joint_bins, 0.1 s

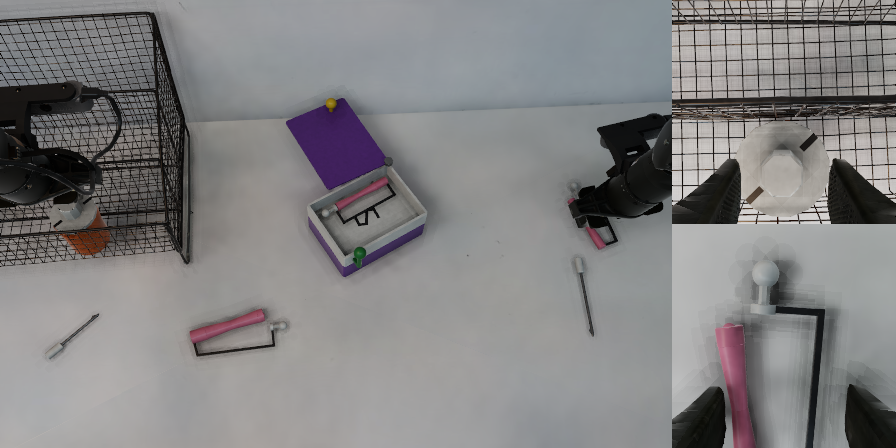R joints -16 123 -82 8 41 -34, 441 -400 19, 22 4 -97, 20 -98 1, 52. L joints 0 102 -80 -4 49 2, 428 292 161, 37 -1 -93, -1 -100 0, 36. Camera 10 -6 783, 49 -3 -87, -6 -100 0

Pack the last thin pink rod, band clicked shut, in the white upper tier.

129 128 128 127 128 129 91 128 128 128 128 128 128 92
